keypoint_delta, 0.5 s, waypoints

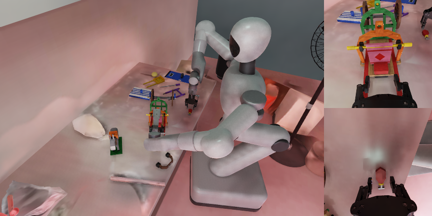R 209 969 1107, 2 100 5, 97 0 -24, 40. L -31 926 863, 3 51 86, 100 0 -4, 55. Camera 1016, 0 66 75, 100 0 0

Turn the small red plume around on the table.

R501533502496501501505501499 L500500500496500500505500500
